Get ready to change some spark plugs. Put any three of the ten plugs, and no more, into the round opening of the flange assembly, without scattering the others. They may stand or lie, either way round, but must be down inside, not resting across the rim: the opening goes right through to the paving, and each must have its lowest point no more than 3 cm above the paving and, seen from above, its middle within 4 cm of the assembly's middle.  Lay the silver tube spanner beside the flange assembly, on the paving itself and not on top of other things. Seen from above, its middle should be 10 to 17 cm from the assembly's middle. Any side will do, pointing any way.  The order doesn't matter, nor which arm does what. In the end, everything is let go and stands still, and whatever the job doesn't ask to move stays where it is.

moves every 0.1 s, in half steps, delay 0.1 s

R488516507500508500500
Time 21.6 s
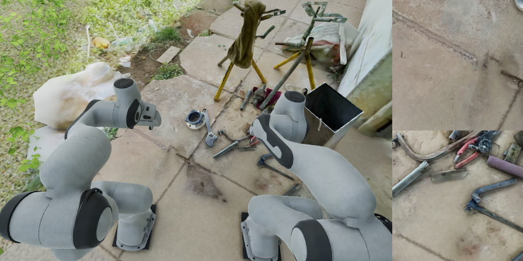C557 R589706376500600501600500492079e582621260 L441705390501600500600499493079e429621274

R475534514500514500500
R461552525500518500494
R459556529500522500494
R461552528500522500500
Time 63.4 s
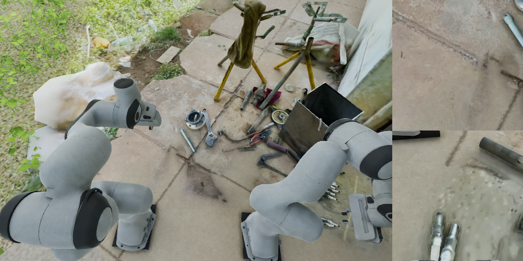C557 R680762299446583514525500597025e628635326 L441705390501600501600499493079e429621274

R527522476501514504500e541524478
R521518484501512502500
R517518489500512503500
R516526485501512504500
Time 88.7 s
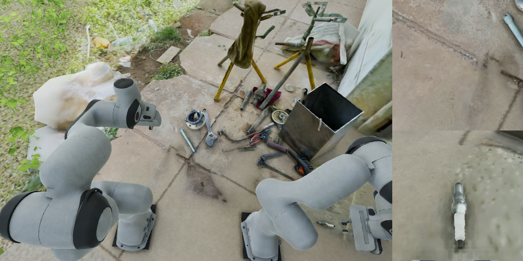C557 R683774292440579514524501597024e642641312 L441705390501600501600499493079e429621274

hold
hold
hold
hold
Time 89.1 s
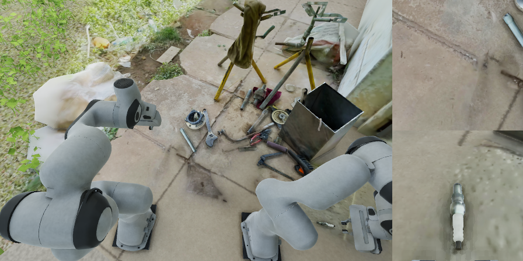C557 R683774292440579515524500597024e642641312 L441705390501600501600499493079e429621274

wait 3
R484510505
R467520510
R461528512
R469528512
R479522506
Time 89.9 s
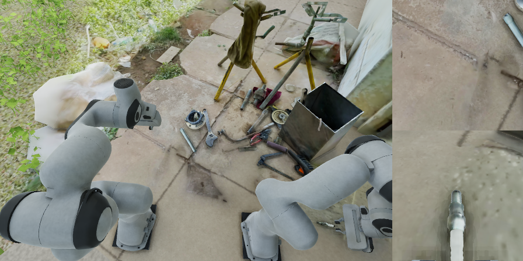C557 R677778294440578515524500597024e642641313 L441705390501600501600499493079e429621274

R482522503
R488516501
R492512503
R497506500499498498494
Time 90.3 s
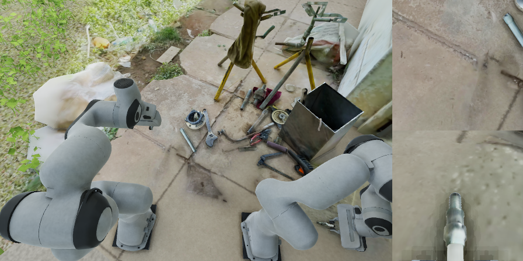C557 R673781295440578516525500597024e642642314 L441705390501600501600499493079e429621274

R500504500499498498494e501498492
R502502499498498501490e501498492
R500500497498500501492
R500500497500500500493
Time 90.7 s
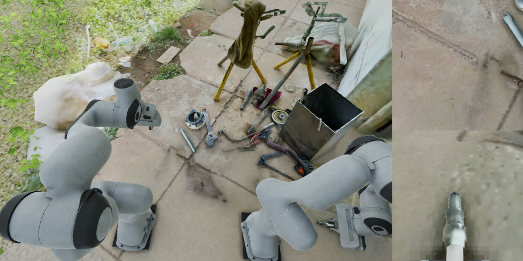C557 R673782295440579515524500597013e642642313 L441705390501600501600499493079e429621274

R500500500500500500493
R500500500500500500495
R500500500500500500495
R500478500500500500504
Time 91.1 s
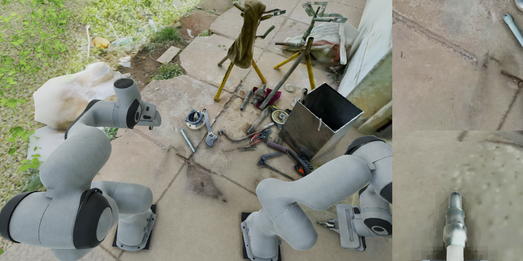C557 R673782295440579515524500597012e642641313 L441705390501600501600499493079e429621274

R502454499
R500420500
R499406498
R496442498
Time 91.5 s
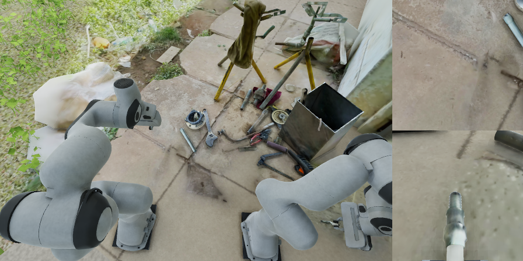C557 R674771295440579515524499597012e637636311 L441705390501600501600499493079e429621274

R496484498
R496512498
R501508502
R504498502
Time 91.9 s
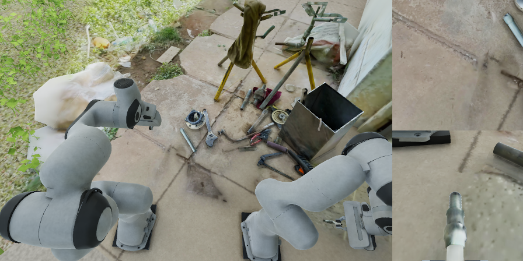C557 R673767295440579514524500597012e633632309 L441705390501600501600499493079e429621274

hold
hold
hold
hold
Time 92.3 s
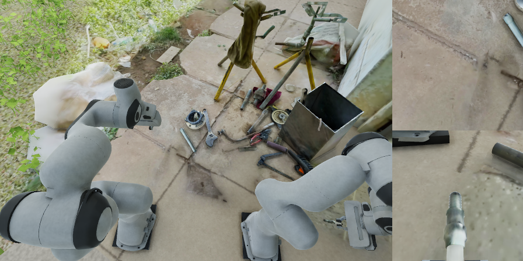C557 R673766295440579515524500597012e632631309 L441705390501600501600499493079e429621274

hold
R491492517498492497500
R480484536497486492500
R466474557497482490500
R462472555497480487500
R464474548497480487500
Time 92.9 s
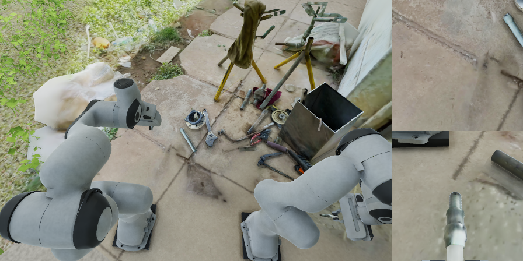C557 R669763303443582507513500599012e624627309 L441705390501600501600499493079e429621274

R463476551499480486500
R463476554500478487500
R463476554500476487500
R463478554500478487500
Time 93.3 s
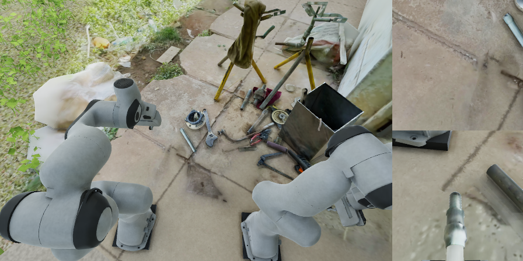C557 R662758314451587498495499600012e612620305 L441705390501600501600499493079e429621274

R462478552501476484500
R462480552501474484500
R460480553502476486500
R460480553503480488500
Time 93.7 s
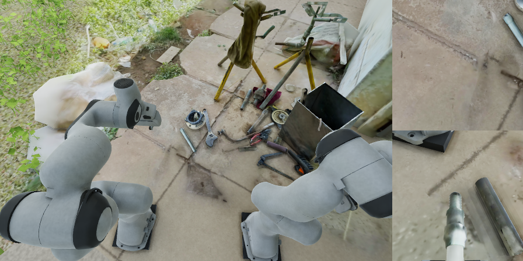C557 R654753326461592491476500597012e602616300 L441705390501600501600499493079e429621274

R461482551503480488500
R459484552503482490500
R458486553503486490500
R458488553504488492500
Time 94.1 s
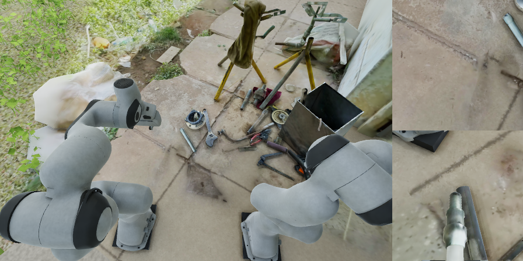C557 R646749337470595488462500593012e594615296 L441705390501600501600499493079e429621274

R453490551504486492500
R451496548502484493500
R451498551502484493500
R449498549504488495500
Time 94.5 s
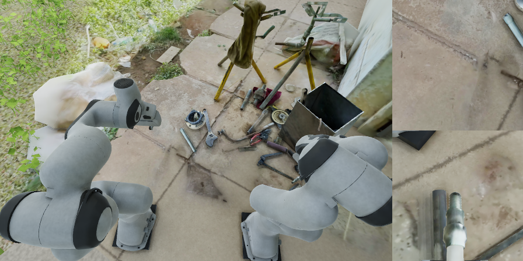C557 R637748348477596487451501587012e590614294 L441705390501600501600499493079e429621274

R448496547505490496500
R447496546503490498500
R446496544502488496500
R447496546504486495500
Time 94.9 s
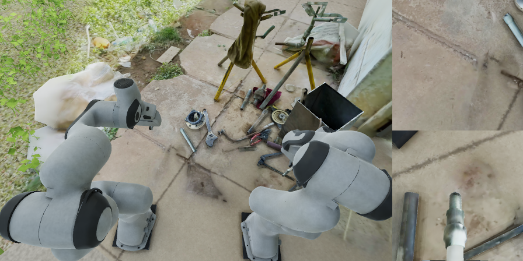C557 R626747358481597487443500582012e588614295 L441705390501600501600499493079e429621274

R447496546505486496500
R446496544505482496500
R446496544505480496500
R446496544505480494500
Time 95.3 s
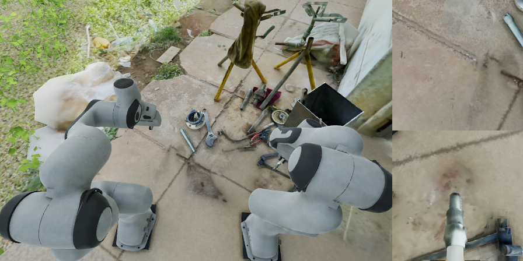C557 R615746368486598488432500574012e586614296 L441705390501600501600499493079e429621274

R446496544504482495500
R449496545505482496500
R449496545505482496500
R449496545505482496500
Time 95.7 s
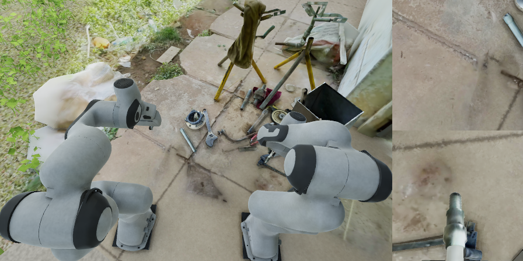C557 R604745377492599490422500562012e585614299 L441705390501600501600499493079e429621274

R445494543505482496500
R447494543505484496500
R447496543505484496500
R447496546505484496500
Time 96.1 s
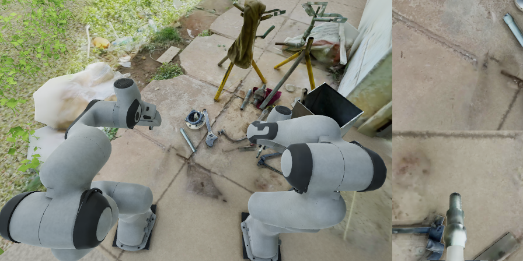C557 R592744386496600493414500551012e583615303 L441705390501600501600499493079e429621274

R447496546505484496500
R449494545504484499500
R447496543504484499500
R447496543506484498500
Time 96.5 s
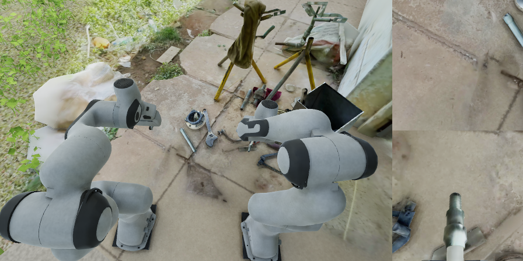C557 R581742396498600496408500539012e582615308 L441705390501600501600499493079e429621274

R446496544505484496500
R446494544506484498500
R447494546504484499500
R449494545504484499500
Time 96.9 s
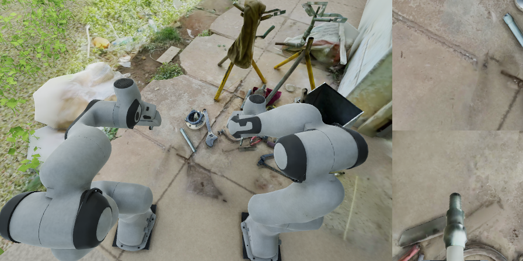C557 R569741405500600500404500527012e581617314 L441705390501600501600499493079e429621274

R446496544506484498500
R446494544506484498500
R446496544506484498500
R449496545504484499500
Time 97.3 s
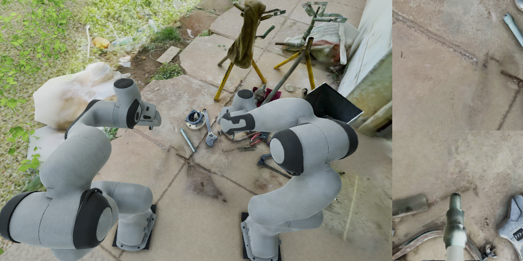C557 R557740414500600505401500514012e580619321 L441705390501600501600499493079e429621274

R449496545504484499500
R446494544509484498500
R447494546514482499500
R447494546516482501500
